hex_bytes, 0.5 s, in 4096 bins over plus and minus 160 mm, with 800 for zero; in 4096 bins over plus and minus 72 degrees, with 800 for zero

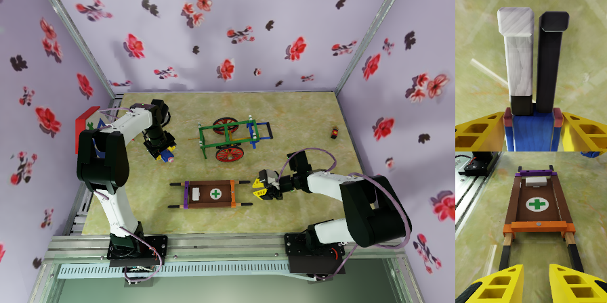R 104 780 292, -90 43 -4, -4 0 100, 22. L -260 791 455, 0 100 -4, 74 2 67, 44. Camera 847, 0 86 50, 100 0 0

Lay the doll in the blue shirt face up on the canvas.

800800800800800800C2B64279F793803800A4AFFF
